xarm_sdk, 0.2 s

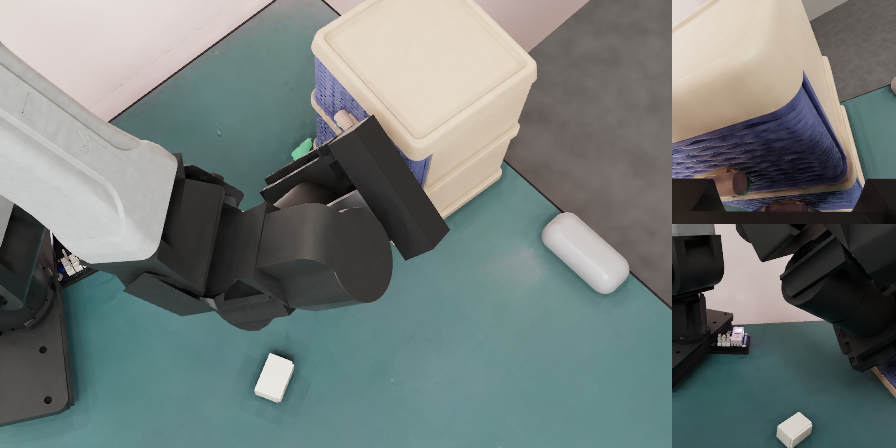R 277 34 45, 66 59 -46, 39 -80 -46, 33. Camera 200 -282 711, 9 39 -92, 98 -22 0
arm.set_servo_cartesian([276.9, 33.7, 45.3, -135.1, -49.3, -10.8])
arm.set_gripper_position(384)

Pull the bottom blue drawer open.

arm.set_servo_cartesian([277.1, 33.6, 45.5, -135.0, -49.3, -10.9])
arm.set_gripper_position(254)
